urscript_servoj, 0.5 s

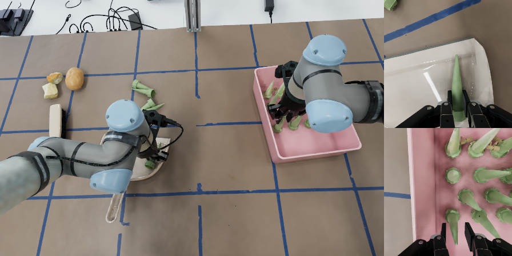R joints 86 -74 114 -129 -91 -10, 525 -279 79, -1 0 -100, 10 -100 0, 32. L joints -102 -105 -126 -39 90 9, 426 147 24, 0 0 -100, -36 -93 0, 19. Camera 177 -14 797, 42 3 -91, -2 -100 -5
servoj([1.4986, -1.2999, 1.9847, -2.2480, -1.5797, -0.1792]) # right
rq_move(161) # right
servoj([-1.7797, -1.8399, -2.1922, -0.6807, 1.5694, 0.1485]) # left
rq_move(199) # left

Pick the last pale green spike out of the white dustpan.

servoj([1.4979, -1.3637, 1.9327, -2.1295, -1.5628, -0.1799]) # right
servoj([-1.7763, -1.7713, -2.1508, -0.7914, 1.5491, 0.1814]) # left
rq_move(255) # left
